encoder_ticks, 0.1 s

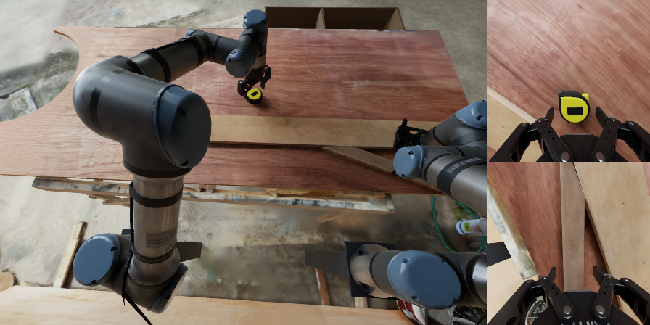R joints -88 -88 -139 -43 90 -67, 354 -505 38, 0 0 -100, 94 -35 0, 82. L joints -109 -133 -73 -64 90 -58, 657 23 39, -1 0 -100, 63 -78 0, 88. Camera 50 14 765, 37 5 -93, 5 -100 -3
1048,1051,462,1560,3072,1280,82,811,536,1213,1316,3069,1392,88

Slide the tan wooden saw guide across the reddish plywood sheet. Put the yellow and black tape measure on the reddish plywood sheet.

1048,1131,507,1435,3072,1280,87,812,571,1248,1249,3069,1393,87
